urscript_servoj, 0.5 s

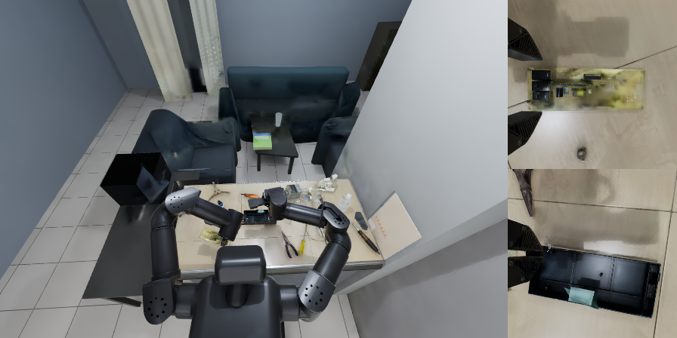R joints -88 -39 93 -110 3 61 81, 468 -145 105, 4 -5 -100, 98 18 3, 6. L joints -117 14 -123 -121 -105 -69 17, 343 119 61, 7 21 -98, 96 -29 0, 61. Camera -90 -58 1208, 64 2 -77, 2 -100 -1
servoj([-1.5289, -0.6748, 1.6249, -1.9130, 0.0501, 1.0585, 1.4168]) # right
rq_move(240) # right
servoj([-2.0396, 0.2432, -2.1474, -2.1073, -1.8340, -1.2096, 0.3019]) # left
rq_move(103) # left

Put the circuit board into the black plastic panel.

servoj([-1.4165, -0.8737, 1.5706, -2.2474, 0.0356, 1.0913, 1.2864]) # right
rq_move(255) # right
servoj([-1.9784, 0.2343, -2.1781, -2.0778, -1.8545, -1.1977, 0.2600]) # left
rq_move(101) # left
